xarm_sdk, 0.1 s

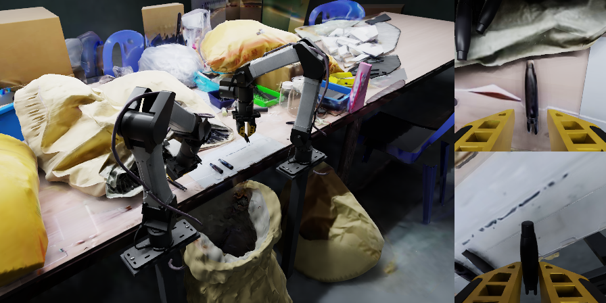R 204 -204 91, -9 4 -100, -53 -85 1, 13. L 192 123 59, 45 8 -89, 12 -99 -3, 29. Camera -607 595 736, 64 -55 -54, -65 -76 0
right.set_servo_cartesian([203.9, -203.8, 90.7, 179.4, 5.5, -32.2])
right.set_gripper_position(119)
left.set_servo_cartesian([192.0, 123.0, 59.3, -178.3, -27.2, 6.2])
left.set_gripper_position(260)

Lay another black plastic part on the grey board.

right.set_servo_cartesian([199.7, -149.5, 80.3, 179.2, 5.1, -6.5])
right.set_gripper_position(0)
left.set_servo_cartesian([199.9, 127.8, 66.7, -179.2, -29.5, 8.6])
left.set_gripper_position(266)
